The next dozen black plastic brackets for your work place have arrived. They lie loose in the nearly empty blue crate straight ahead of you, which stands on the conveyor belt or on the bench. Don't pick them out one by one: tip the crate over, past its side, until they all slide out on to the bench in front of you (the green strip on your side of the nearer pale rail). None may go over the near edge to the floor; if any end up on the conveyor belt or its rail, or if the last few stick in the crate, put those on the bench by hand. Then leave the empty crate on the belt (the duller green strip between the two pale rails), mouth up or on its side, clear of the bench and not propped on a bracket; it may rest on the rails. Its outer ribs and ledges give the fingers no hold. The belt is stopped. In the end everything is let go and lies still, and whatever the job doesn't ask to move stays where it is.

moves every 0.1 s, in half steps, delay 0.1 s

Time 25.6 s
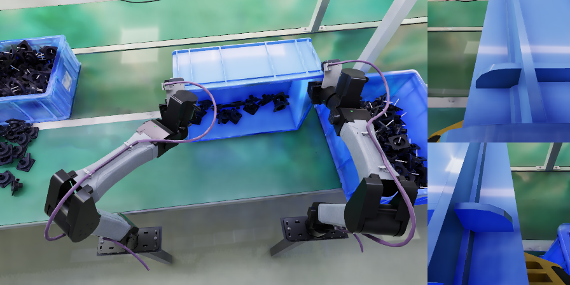C561 R579670396489543590599500512016 L466669382489540591599500512016

R456444431540500506490 L446446427534498506490
R449442437544500506490 L442444431538496506490
R451440441546500507490 L442442435540496506490
R451442439550500507490 L442444435542496506490
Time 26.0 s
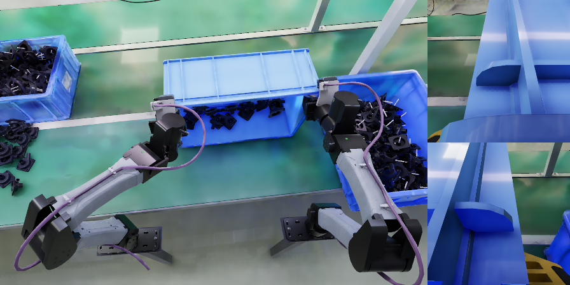C561 R573669383489534594599500511016 L459668370490529595599500510016

R453444439550500507490 L444446435544498506490
R457444442550500507490 L447446439542498506490
R472444462542500506490 L462444458534496506490
R484444467542500506490 L474446462534496504490
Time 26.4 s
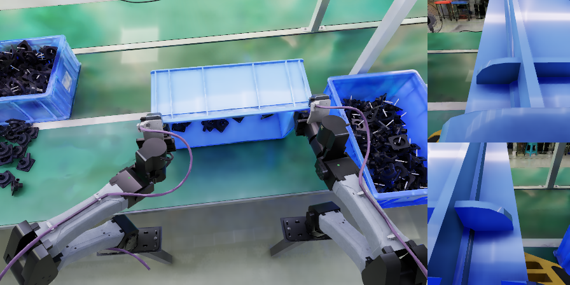C561 R565670373489521597599500511016 L452669360490516598600500510016

R488446467542500504490 L482448463534496504490
R490446463542500504490 L480448459534496504490
R490446467540500504490 L482448463530496504490
R493444480534500504490 L485444475524496503490
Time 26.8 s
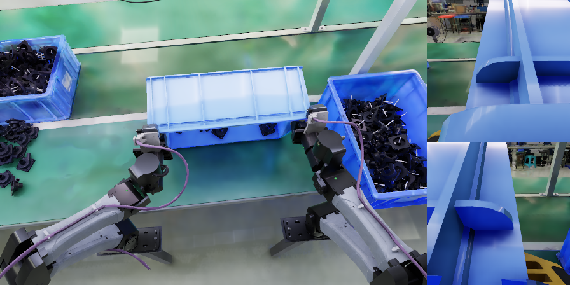C561 R563671368489512599599500511016 L450670355490506599600501510016

R497440482534500504490 L489442477524496503490
R501438482534500504490 L493440478524496503490
R501436478536498504490 L495440474526498503490
R501436482534498504490 L493440478524498503490
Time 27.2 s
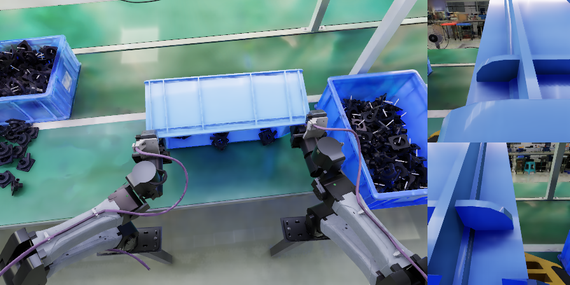C561 R563672365489508599599501511016 L449670352490501599599501510016

R499426484536498502490 L493432482524498501490
R499418486538500502490 L493426486524498501490
R501418488538500502490 L493428488522498501490
R501420490536500500490 L493434488520498499490
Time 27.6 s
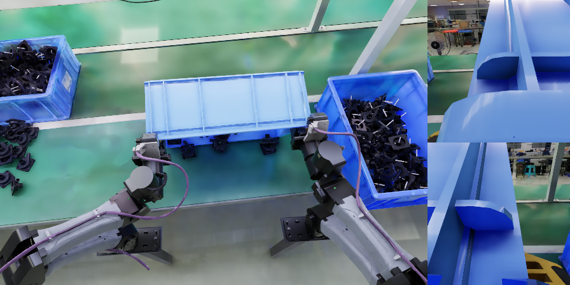C561 R563672364489506599599502511016 L449669351490497599599502510016

R499424490534500500490 L493440490518498499490
R501426490532500500490 L495446490516498499490
R501426490532500500490 L495448490514498497490
R501428490530500498490 L495450490514498497490
